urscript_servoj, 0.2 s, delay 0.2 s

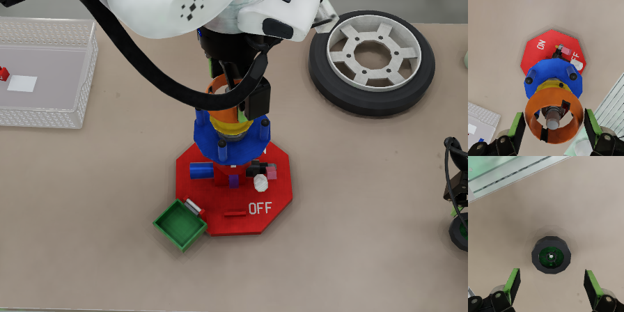R joints 50 -58 -47 -166 -43 113 -116, 296 -375 85, 0 0 -100, 38 93 0, 80. L joints -40 0 -6 -101 1 101 18, 393 7 273, 1 0 -100, -88 -47 -1, 73. Camera -13 -8 861, 47 2 -88, 2 -100 -1
servoj([0.8798, -1.0126, -0.8211, -2.8960, -0.7496, 1.9802, -2.0318]) # right
rq_move(10) # right
servoj([-0.6916, -0.0070, -0.1033, -1.7697, 0.0214, 1.7697, 0.3080]) # left
rq_move(31) # left

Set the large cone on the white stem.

rq_move(8) # right
servoj([-0.6909, -0.0085, -0.1027, -1.8387, 0.0218, 1.8382, 0.3085]) # left
rq_move(152) # left
